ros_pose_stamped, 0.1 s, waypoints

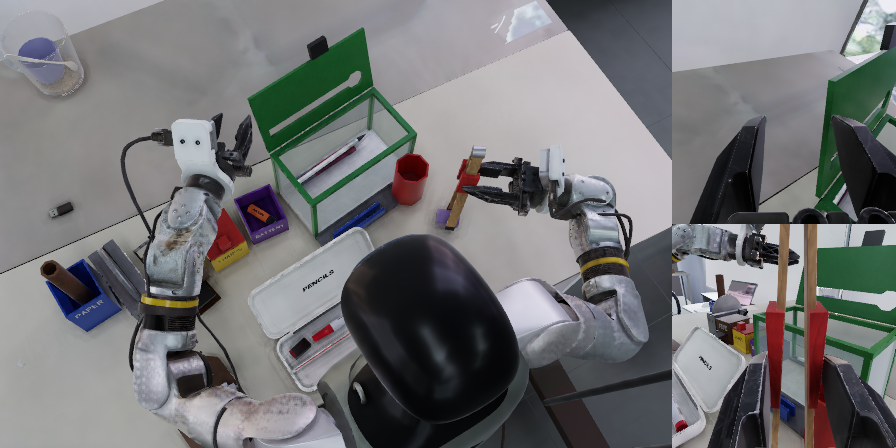R 209 -237 156, 60 80 7, 80 -60 1, 25. L 420 17 216, 73 -66 -17, -63 -75 21, 36. Camera -51 124 968, 34 -19 -92, -49 -87 0
right_pose: {position: {x: 0.2092, y: -0.2374, z: 0.1563}, orientation: {x: -0.608, y: -0.308, z: -0.657, w: 0.322}}
right_gripper: {position: 0.0253}
left_pose: {position: {x: 0.4196, y: 0.0171, z: 0.2164}, orientation: {x: 0.739, y: -0.199, z: 0.572, w: 0.294}}
left_gripper: {position: 0.0360}

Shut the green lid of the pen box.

right_pose: {position: {x: 0.2078, y: -0.2408, z: 0.1529}, orientation: {x: -0.613, y: -0.305, z: -0.657, w: 0.316}}
right_gripper: {position: 0.0000}
left_pose: {position: {x: 0.4193, y: 0.0172, z: 0.2162}, orientation: {x: 0.738, y: -0.199, z: 0.573, w: 0.295}}
left_gripper: {position: 0.0364}
